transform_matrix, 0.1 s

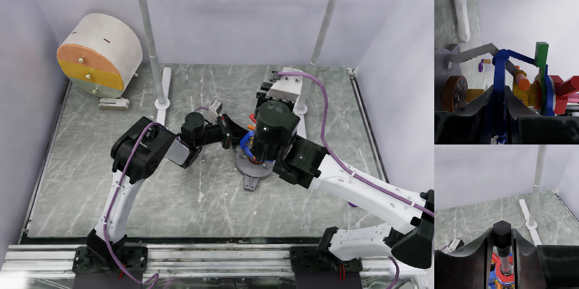R 312 -122 374, 97 -25 -1, -25 -97 0, 22. L 356 -97 108, 28 -96 -1, 1 -1 100, 12. Camera -175 42 954, 51 -4 -86, -1 -100 4
right matrix: 0.013 -0.250 0.968 0.312 -0.007 -0.968 -0.250 -0.122 1.000 -0.004 -0.015 0.374; gripper: 0.022
left matrix: 0.961 0.008 0.275 0.356 0.275 -0.007 -0.961 -0.097 -0.006 1.000 -0.009 0.108; gripper: 0.012

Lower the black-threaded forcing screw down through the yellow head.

right matrix: 0.003 -0.266 0.964 0.310 -0.023 -0.964 -0.266 -0.124 1.000 -0.021 -0.009 0.362; gripper: 0.000
left matrix: 0.961 0.007 0.275 0.354 0.275 -0.007 -0.961 -0.094 -0.005 1.000 -0.008 0.109; gripper: 0.000
